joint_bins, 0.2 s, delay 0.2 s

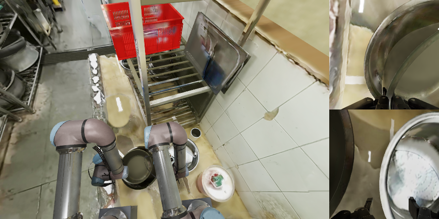R joints 99 -4 121 -212 -108 168, 345 -113 150, 11 -29 -95, 34 -89 31, 62. L joints 92 -15 128 -189 -108 161, 291 282 199, -22 -33 -92, 44 -87 20, 4. Camera 133 -9 1432, 53 -8 -85, -8 -100 4

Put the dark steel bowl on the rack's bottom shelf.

128 128 128 128 128 128 181 130 122 131 131 128 130 0
